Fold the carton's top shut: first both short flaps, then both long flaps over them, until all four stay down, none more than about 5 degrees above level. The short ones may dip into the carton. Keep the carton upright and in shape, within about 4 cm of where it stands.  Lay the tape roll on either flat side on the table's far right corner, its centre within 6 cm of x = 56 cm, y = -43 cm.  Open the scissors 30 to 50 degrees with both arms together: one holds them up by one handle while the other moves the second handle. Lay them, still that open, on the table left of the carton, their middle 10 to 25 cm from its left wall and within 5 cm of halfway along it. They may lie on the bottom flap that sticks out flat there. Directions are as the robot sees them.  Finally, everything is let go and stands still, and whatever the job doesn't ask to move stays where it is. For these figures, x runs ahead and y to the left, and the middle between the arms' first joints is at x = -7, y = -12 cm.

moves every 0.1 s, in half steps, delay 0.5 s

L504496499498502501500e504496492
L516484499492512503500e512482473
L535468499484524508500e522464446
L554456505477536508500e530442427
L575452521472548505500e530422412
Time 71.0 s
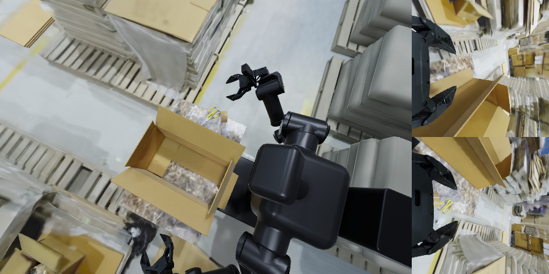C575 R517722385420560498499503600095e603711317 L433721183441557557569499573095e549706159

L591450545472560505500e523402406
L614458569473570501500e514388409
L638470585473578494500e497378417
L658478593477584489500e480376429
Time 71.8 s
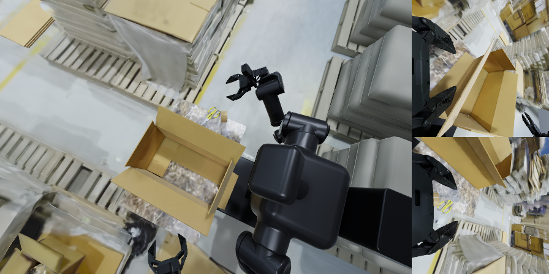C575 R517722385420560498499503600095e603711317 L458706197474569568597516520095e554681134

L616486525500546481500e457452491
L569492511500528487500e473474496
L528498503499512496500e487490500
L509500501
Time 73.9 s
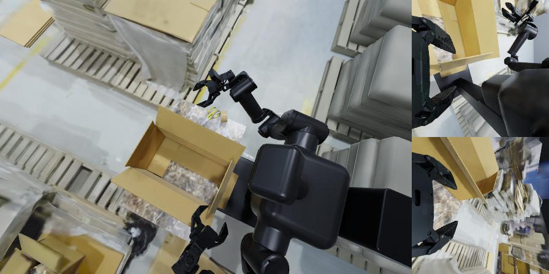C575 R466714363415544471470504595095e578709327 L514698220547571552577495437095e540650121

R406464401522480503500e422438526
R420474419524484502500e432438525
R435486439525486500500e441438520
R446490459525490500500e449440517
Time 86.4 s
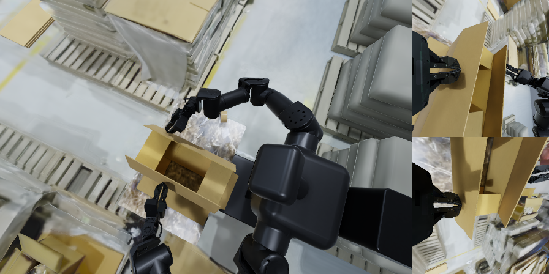C575 R440720315440574469421453540000e559680358 L443719247497566575599510495000e496642137

R492510477 L511516520
R491514480 L511518520502502499500
R491518480 L508522518
R493520479 L510526518
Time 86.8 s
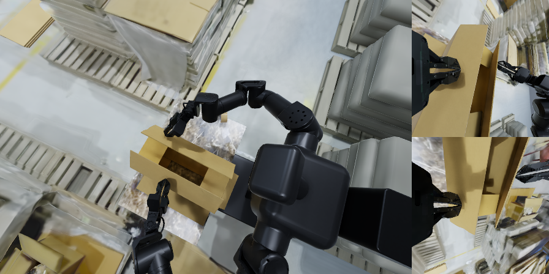C575 R438722311440574469421453539000e556682356 L444722252498565576599509495000e493642140

R493522479 L510526518
R496520480 L510522516
R498524482 L508524512501500497500
R496526482 L508526512
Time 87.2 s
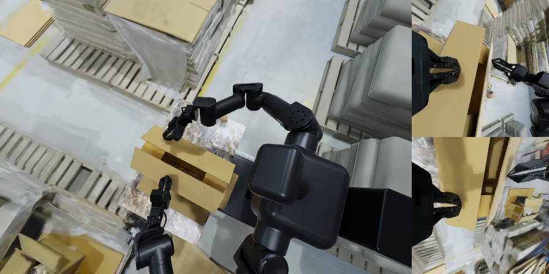C575 R436725306440574469421453539000e553683353 L446724256498565576599510494000e490643143

R496530482 L508530512
R498530482 L509530514
R499524485 L507524508
R501522491 L505522503
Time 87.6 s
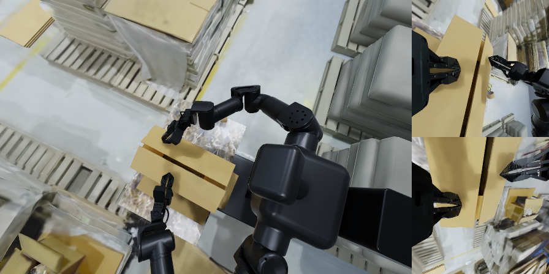C575 R434728303440574469421452539000e552685351 L447728260498564577599510494000e487644145

R501522496 L503522501
R517494532493506504514 L517494507508506491514
R536468568485514507507 L533462510516510484506
R539450592485518511507 L531446511520508483506
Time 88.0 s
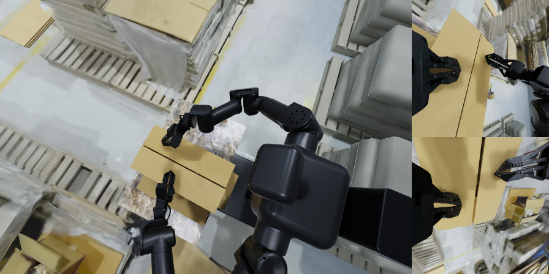C575 R433733300440574469421453540000e551687348 L448733263499564577599509494000e485645148

R541446590487516511500 L530444513520508483500
R543448589487516511506 L532444515520508483500
R541446590487516513505 L532444513520508483500
R543448589487516511508 L534446512520510483506
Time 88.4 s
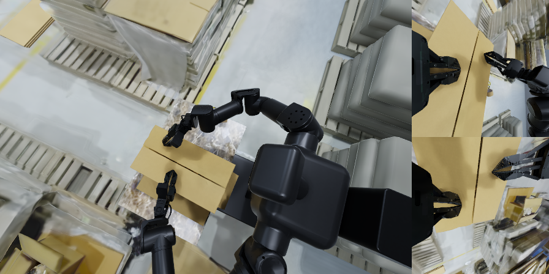C575 R435732302438571468423452543004e555688350 L451733264504561579599505491004e484646149

R543450589487516511506 L532446515520510483506
R541448590487516511509 L532446515518508484507
R543450591487516511506 L532446515518508484505
R543448591487516511508 L534442514520510483506
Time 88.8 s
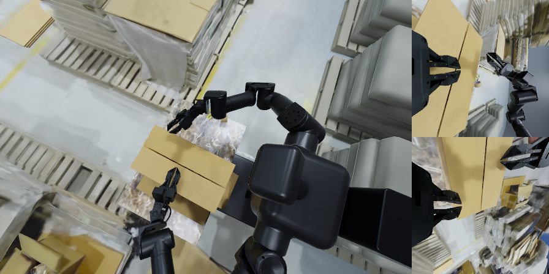C575 R442720320428561468433451557009e571686358 L458720267517547587599494484006e486646147

R543450589487516511506 L536444513520510483500
R542450587487516511509 L537446515520510483505
R542452587485518511506 L537446515520510483500
R541452590485518511508 L537444515520510483505
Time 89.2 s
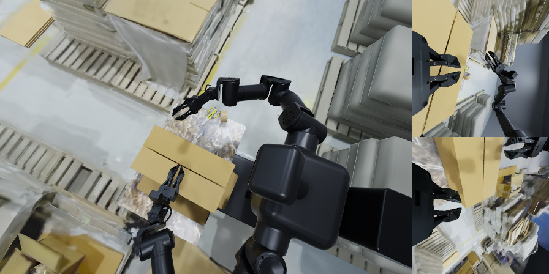C575 R450708337420551470444453568018e586683362 L465708270528532591596484476012e486647146

R543452589486516509506 L537444515520510483500
R527474554491510505500 L524470509511506490500
R509494520e506510492 L509494503
R502504499
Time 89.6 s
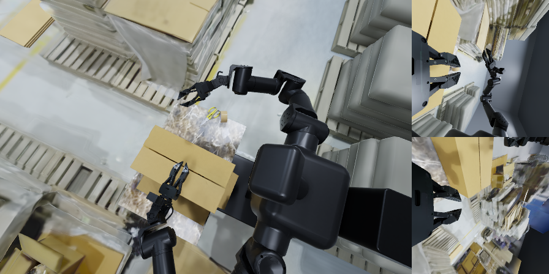C575 R457696354412540474457456579026e599680363 L472696273538514592591476466018e486648147

hold
hold
hold
hold
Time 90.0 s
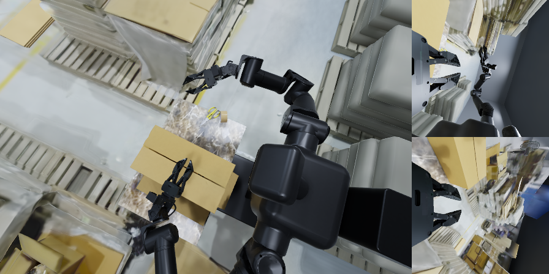C575 R463688368408534479466460585033e605680361 L478688275543501590587472459022e485649148

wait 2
R507516508497502499500e504508492
R530564532489506493500e514528472
R568634557477512482500e530554444
R618704570466518473500e547570413
R673756558458524468500e563570386
R621672529472518478500e544540424
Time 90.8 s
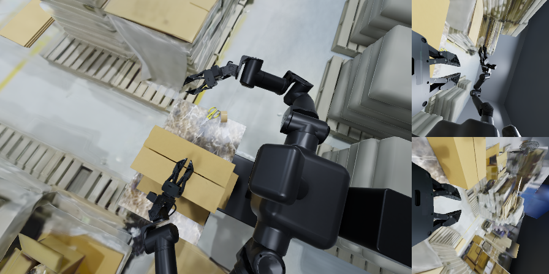C575 R464689368408533479466461586033e606682359 L478688275543501590587472459022e485649148

R652680502468518473500e546532417
R718716478461518467500e556530391
R669672475468518473500e544518416
R661636452471516476500e540508423
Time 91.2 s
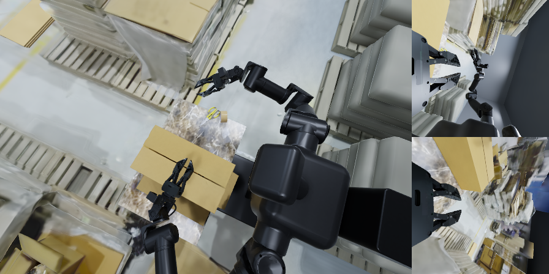C575 R481718379411542480469479593033e612691348 L478688275543501590587472459022e485649148

R674624440473512475500e537504422
R655614440473514477500e534500432
R564542472489506491500e515498470
R515508495
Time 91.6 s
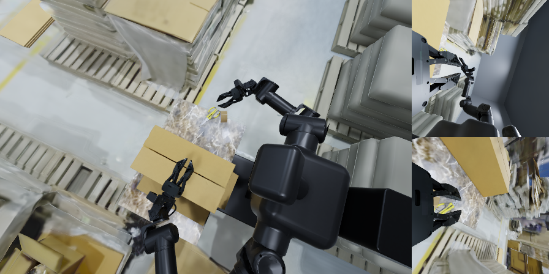C575 R515757378419555479479507598033e621699329 L478688275543501590587472459022e485649148

hold
hold
hold
R492506494500504500500
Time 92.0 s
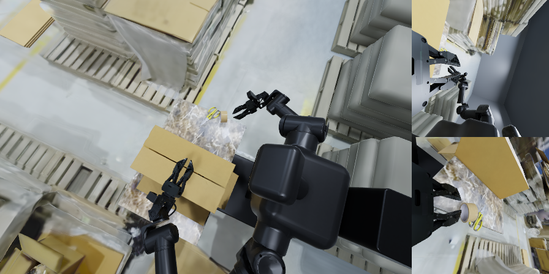C575 R543778368426562475489526596033e628700316 L478688275543501590587472459022e485649148

R484512489500508500500
R479516482501508502500
R477514480e504498494
R477514482498502501500e506494506
R482518483
R480520485500502500500
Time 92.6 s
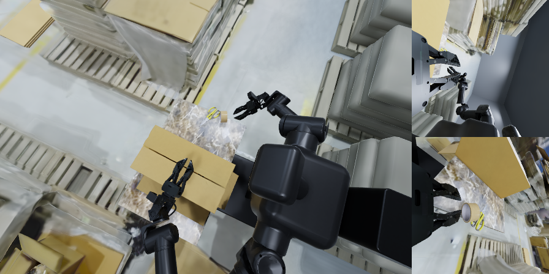C575 R543779368426563477491526596033e628700315 L478688275543501590587472459022e485649148

R477518489
R484510491e504494513
R485508492e506492519
R491514492
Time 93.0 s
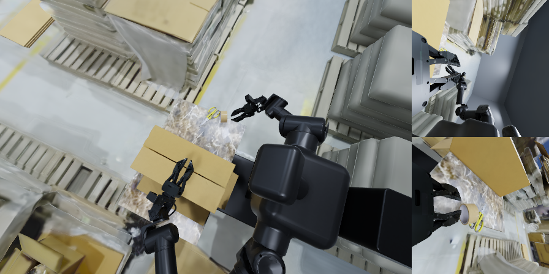C575 R539782365424562480495525597033e627700314 L478688275543501590587472459022e485649148

R488514489
R485510492
R484510495
R485510494e497498516
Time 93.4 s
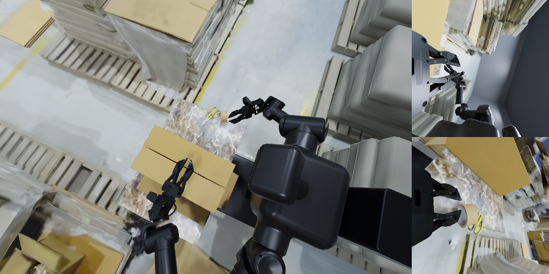C575 R535784364423561481496525597033e626701314 L478688275543501590587472459022e485649148

R488508496e501494516
R494508496
R494510496
R491508497
